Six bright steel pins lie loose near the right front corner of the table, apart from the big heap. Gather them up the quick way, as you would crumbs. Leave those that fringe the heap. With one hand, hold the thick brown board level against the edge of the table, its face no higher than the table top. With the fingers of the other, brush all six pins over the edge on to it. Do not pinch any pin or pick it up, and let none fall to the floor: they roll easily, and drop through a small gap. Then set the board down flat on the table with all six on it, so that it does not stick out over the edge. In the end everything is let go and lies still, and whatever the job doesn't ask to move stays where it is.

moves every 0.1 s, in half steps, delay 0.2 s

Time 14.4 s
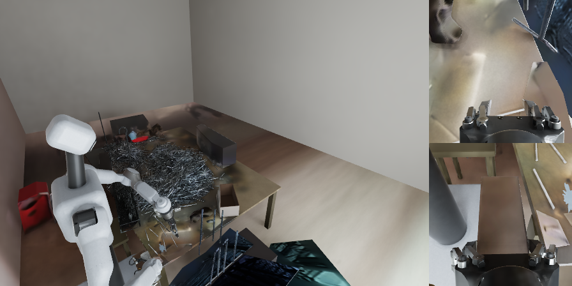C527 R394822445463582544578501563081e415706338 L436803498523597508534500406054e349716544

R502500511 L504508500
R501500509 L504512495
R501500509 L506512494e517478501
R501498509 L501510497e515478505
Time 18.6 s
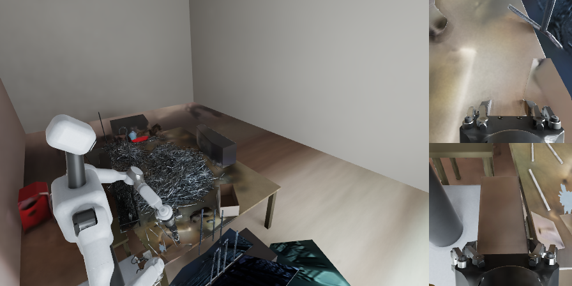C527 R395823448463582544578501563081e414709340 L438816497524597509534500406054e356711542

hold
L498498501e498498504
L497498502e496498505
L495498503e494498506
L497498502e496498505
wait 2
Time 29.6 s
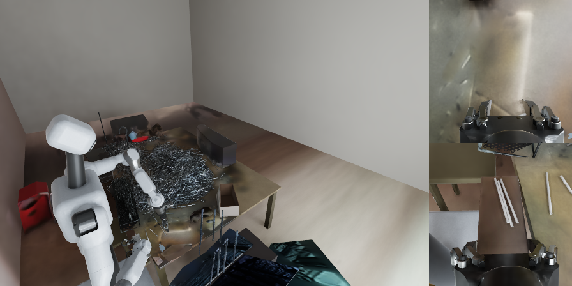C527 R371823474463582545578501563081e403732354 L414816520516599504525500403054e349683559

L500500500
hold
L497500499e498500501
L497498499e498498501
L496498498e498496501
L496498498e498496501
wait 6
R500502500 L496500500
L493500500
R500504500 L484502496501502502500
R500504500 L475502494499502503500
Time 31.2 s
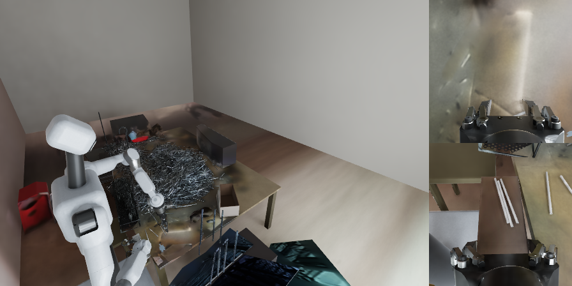C527 R371823474463582544578501563081e403732354 L413816520516599504525500403054e349683560

L464500494499504503500
R498502501 L456500494
L449500489
L445502486
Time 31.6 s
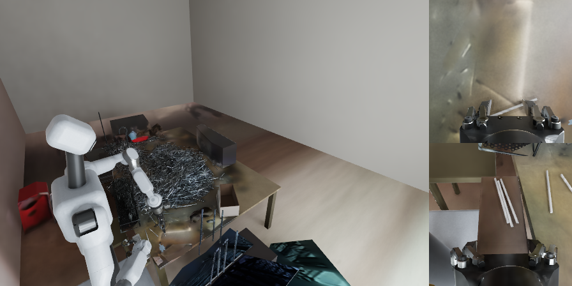C527 R371823474463582544578501563081e403732354 L407816519515599504524500403054e346682561

Re488506500 L442502486499494503500
Re486506499 L440502482499488503500
L440502478498482501500
L439502476497478502500
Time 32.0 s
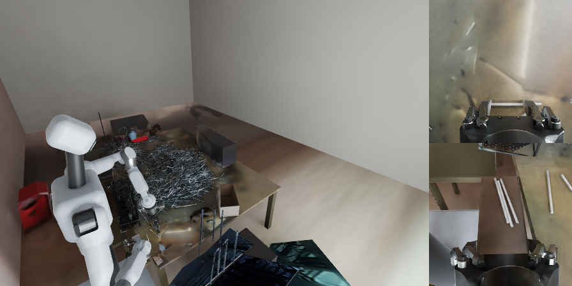C527 R371824474463582544577500563081e402733354 L398816518514599505526501403054e342682563

L443502476497474502500
L451502476498472501500
L457502472497468499500
L462502472497466499500
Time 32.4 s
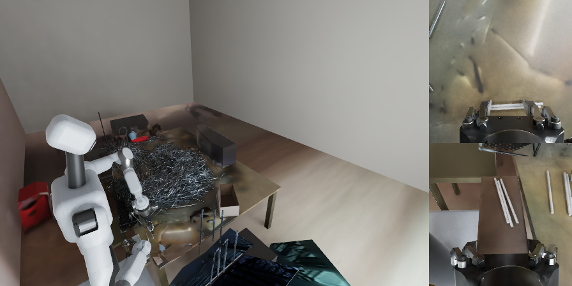C527 R371824474463582544578501563081e401733354 L386816514513599507544501410054e335685565

L465502472498466501500e489524497
L468500470498464501500
L471500468498468501500
Re487504498 L472502465498472501500
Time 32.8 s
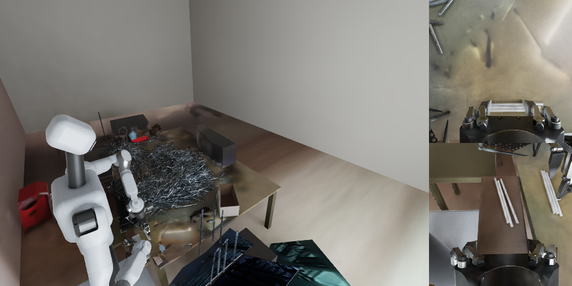C527 R371824474463582544578501563081e401733354 L378816510511599510566500425054e331689565

Re486506499 L477502470499476498500
L480502467497482499500
L480502467498484501500
L481502469498484501500
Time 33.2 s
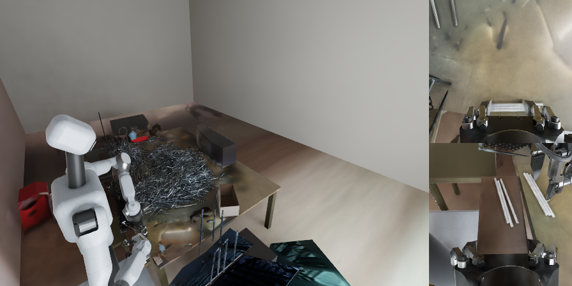C527 R371824474463582544578501563081e399733353 L373816505509599512580500440054e329694564

L480502467498488501500
L481504469498490501500
L483504468498500501500e489530490
L484504470498508501500e486528492
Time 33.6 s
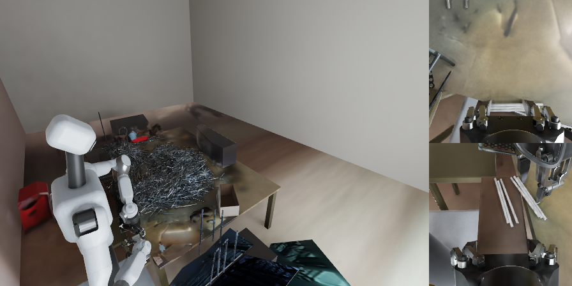C527 R371824474463582544578501563081e399734353 L370816501508599513586500449054e329698563

L485504474498508501500
Re486506499 L486504480498512501500
Re486506499 L485504483498518501500
L485504483498518501500
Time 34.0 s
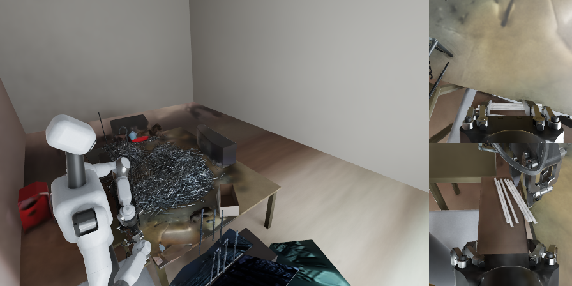C527 R371824474463582544577501563081e399734353 L368816497509599513584500446054e328702561

L494500487500516500500e495508499
L497500488500516500500e495508499
L492500486498514501500
L496500493499510498500
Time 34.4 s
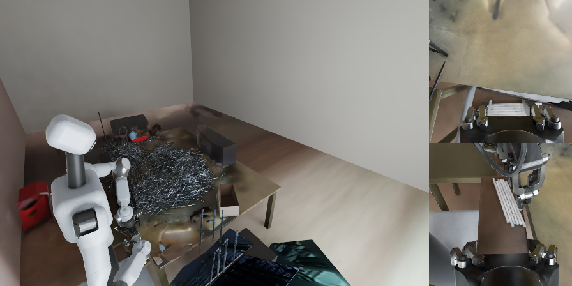C527 R371824474463582544578501563081e397734353 L366817494509599512577500436054e329702561

hold
hold
hold
hold
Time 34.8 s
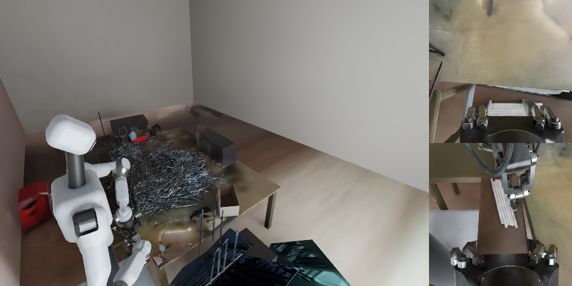C527 R371824474463582544578501563081e397734353 L365817493510599511573500432054e328702561

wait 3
R499500498 L502486499
R495500496 L503474501
R495498496 L505452509
R498496497 L507434515
R501496497 L510442513
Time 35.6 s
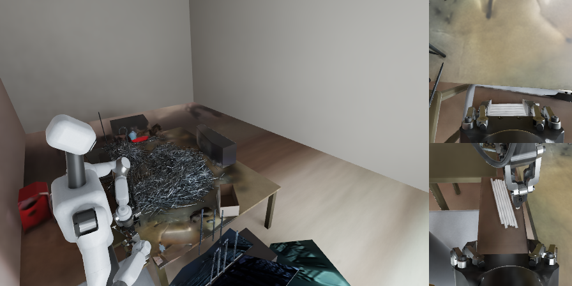C527 R370824474463582544578501563081e397734353 L365813493510599510573500432054e328700562

R501490497 L510444517
R501484497 L508440528
R500480496e488498491 L512432532e486436520
R500488496e484500493 L510458520e500452512
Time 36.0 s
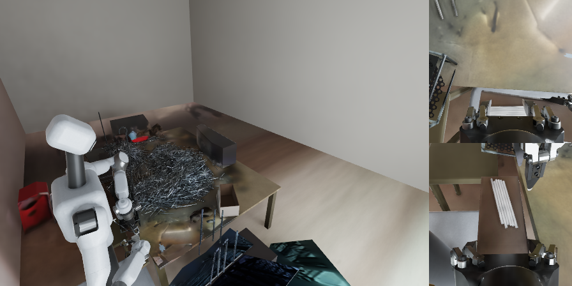C527 R370822473463582544577501563081e397734352 L366802497510599510573500431054e325693565

R498484501 L511458522
R502476503 L503448528
R504472502 L511438533
R517478513 L511450526
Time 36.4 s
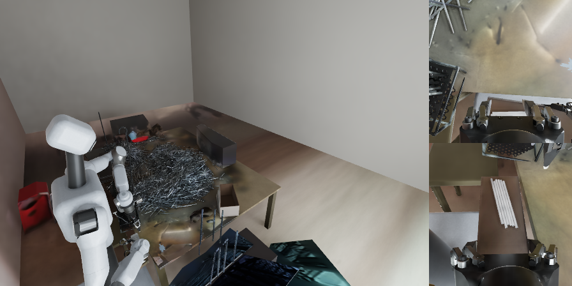C527 R370819473463582544578501563081e395733351 L367792502510599510573500431054e322683568

R530482526 L510460520e487464506
R547488544e505524535 L504478511e497474502
R555496549e505528544 L503492505
R559500551
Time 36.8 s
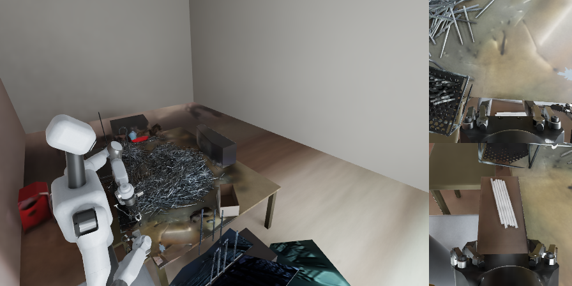C527 R373815476462582544577501564081e397734354 L369782506510599510573500432054e317676570

R560500550
R555500549
R549500543
R537500531e505516535
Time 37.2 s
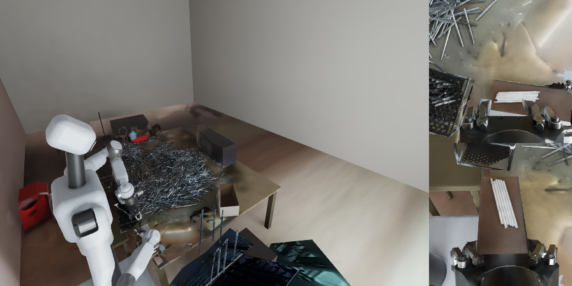C527 R384814486463582544577501563081e400739362 L369782507510599511573500432054e317674570

R532502525e499514529
R525504522
R526504520
R521502515
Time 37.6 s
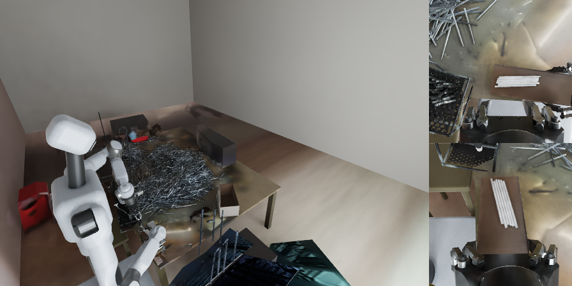C527 R390815492463581544577501563081e401742369 L369782507510599510573500432054e317674570

R516500511
R511504507
R510506508e488510512
R510508508e487510513
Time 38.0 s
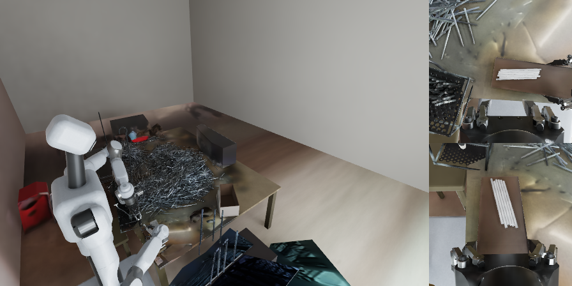C527 R393816495463582544577501563081e402743372 L369782507510599510573500432054e317674570

R506506506
R503508501
R503508501
R503506501
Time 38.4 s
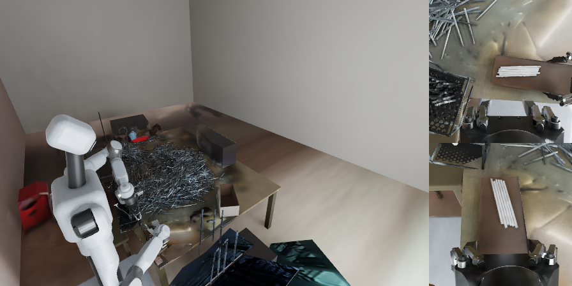C527 R395817496463582544577501563081e401744374 L369782507510599510573500432054e317674570

R503504501
hold
Re492504502
Re492504502
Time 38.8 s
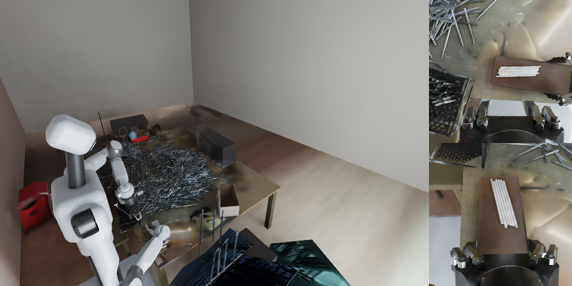C527 R395818496463582544577501563081e401744374 L369782507510599510573500432054e317674570

hold
hold
hold
R500502500498502501514
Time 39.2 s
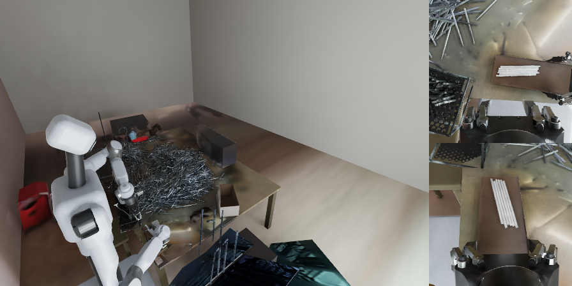C527 R395818496463582545577501563081e400745374 L369782507510599510573500432054e317674570

R500502500498502501508
R500500500500500500506
hold
hold
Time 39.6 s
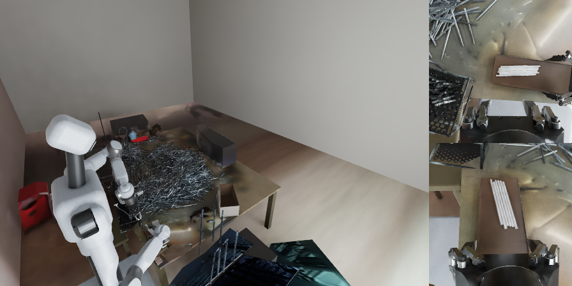C527 R395817497463581545578501563086e400745375 L369782507510599510573500432054e317674570

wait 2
R501496497
R502488496
R506472494
R509458492
R512438488
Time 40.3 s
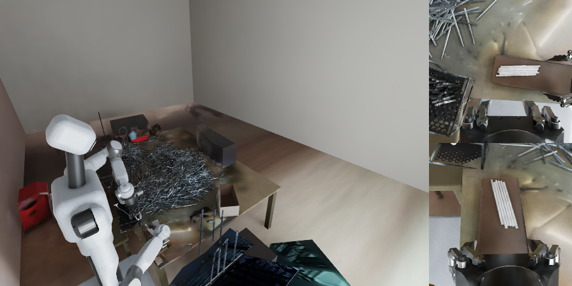C527 R395816496463582544578501563087e400744374 L369782507510599510573500432054e317674570

R515424486e506490482
R515416486e509490483
R515418486
R510440489
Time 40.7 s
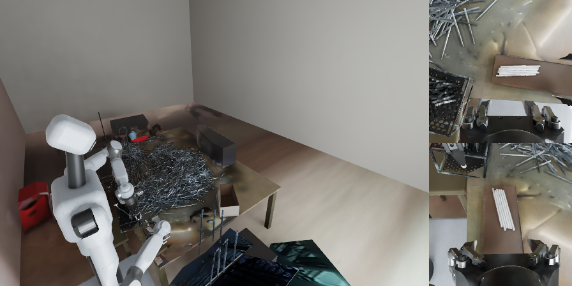C527 R397806493463582544578502563087e402743371 L369782507510599510573500432054e317674570

R510458497
R503480498
R504492502
hold
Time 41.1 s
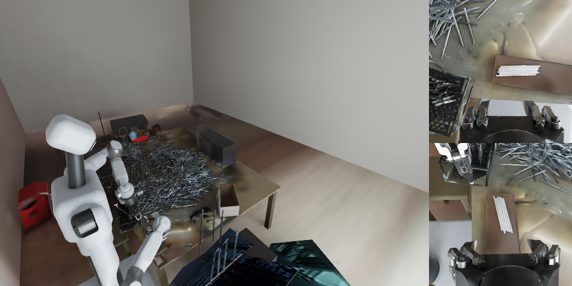C527 R399793490463582544578502563087e405740368 L369782507510599510573500432054e317674570

hold
hold
hold
hold
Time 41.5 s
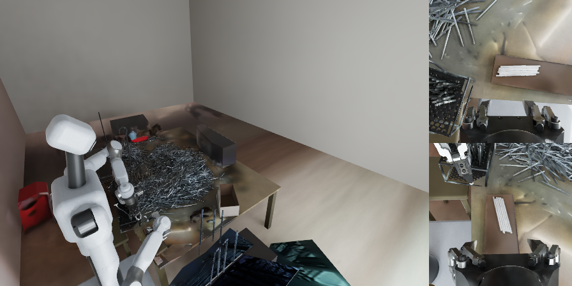C527 R399793490463582544578501563087e405740368 L369782507510599510573500432054e317674570

hold
hold
hold
hold
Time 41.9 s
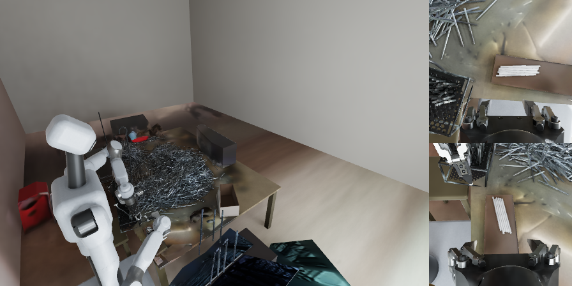C527 R399793490463582544578501563087e405740368 L369782507510599510573500432054e317674570

hold
hold
hold
hold
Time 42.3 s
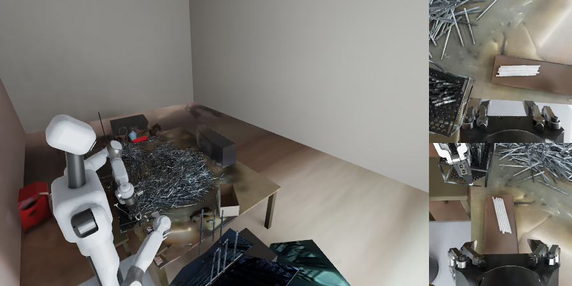C527 R399793490463582544578501563087e405740368 L369782507510599510573500432054e317674570

done
